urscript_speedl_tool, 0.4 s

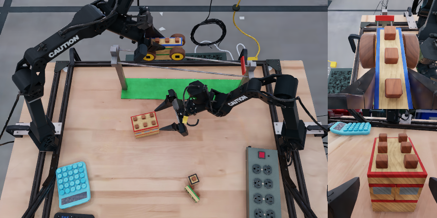R -28 951 384, -92 32 -23, -24 1 97, 76. L -17 710 553, 84 55 -2, -2 0 -100, 31. Camera 1023, -1 91 41, 100 1 0

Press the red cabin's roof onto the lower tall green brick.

speedl(in_tool([0.000, 0.003, 0.102, 0.00, 0.00, 0.00]), a=5) # right
rq_move(8) # right
speedl(in_tool([0.000, 0.000, 0.000, 0.00, 0.00, 0.00]), a=5) # left
rq_move(255) # left
